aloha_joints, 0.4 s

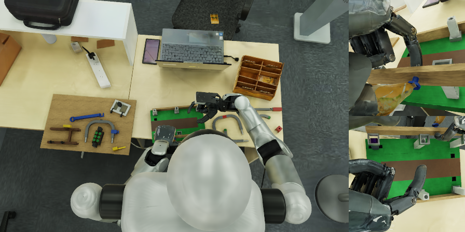R joints -52 -11 42 -63 -16 49 22, 372 -30 192, -65 62 -43, 75 58 -31, 55, tips 24 100 131, 18 160 138, 2 107 74, -19 110 78, -39 109 74. L joints -5 -4 -37 -100 -75 -29 34, 300 57 85, 2 -9 -100, -99 -12 -1, 18, tips 56 -116 112, 56 -141 128, 28 -105 67, 7 -114 72, -12 -119 68. Camera -21 46 1323, 33 1 -94, 3 -100 0
[-0.092, -0.075, -0.646, -1.744, -1.305, -0.513, 0.585, 0.19, 0.056, -0.116, 0.112, 0.056, -0.141, 0.128, 0.028, -0.105, 0.067, 0.007, -0.114, 0.072, -0.012, -0.119, 0.068, -0.901, -0.191, 0.737, -1.099, -0.281, 0.856, 0.381, 0.60, 0.024, 0.100, 0.131, 0.018, 0.160, 0.138, 0.002, 0.107, 0.074, -0.019, 0.110, 0.078, -0.039, 0.109, 0.074]

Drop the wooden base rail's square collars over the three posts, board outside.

[-0.092, -0.075, -0.645, -1.719, -1.310, -0.490, 0.577, 0.00, 0.056, -0.116, 0.112, 0.056, -0.141, 0.128, 0.028, -0.105, 0.067, 0.007, -0.114, 0.072, -0.012, -0.119, 0.068, -0.901, -0.191, 0.737, -1.099, -0.281, 0.856, 0.381, 0.65, 0.024, 0.100, 0.130, 0.018, 0.160, 0.138, 0.002, 0.107, 0.074, -0.019, 0.110, 0.078, -0.039, 0.109, 0.074]
